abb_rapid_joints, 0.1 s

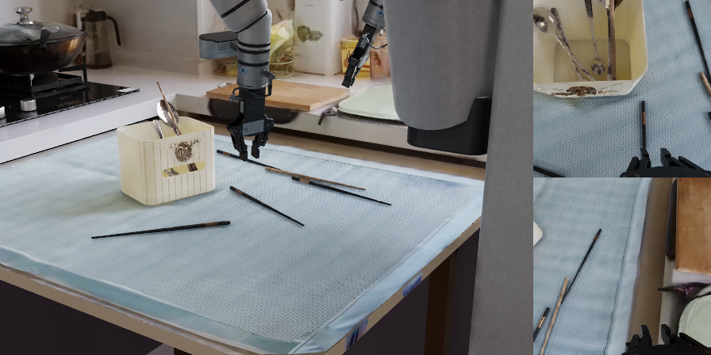R joints 36 37 -147 -113 -108 -38 222, 339 -326 172, 37 8 -93, 21 -98 -1, 19. L joints -59 -104 125 81 127 85 -222, 348 58 100, 13 -9 -99, -38 -92 4, 20. Camera -435 1183 511, 52 -79 -32, -84 -55 -1
T_ROB_R: MoveAbsJ [35.7,37.1,-146.7,-113.4,-108.1,-38.0,221.9], vmax, fine, tool0;
T_ROB_R: g_MoveTo 19.2;
T_ROB_L: MoveAbsJ [-58.6,-103.7,124.6,80.5,127.4,85.0,-222.0], vmax, fine, tool0;
T_ROB_L: g_MoveTo 19.7;

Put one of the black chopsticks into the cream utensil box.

T_ROB_R: g_MoveTo 19.6;
T_ROB_L: MoveAbsJ [-63.4,-108.8,125.3,66.9,125.3,84.5,-217.7], vmax, fine, tool0;
T_ROB_L: g_MoveTo 20.2;
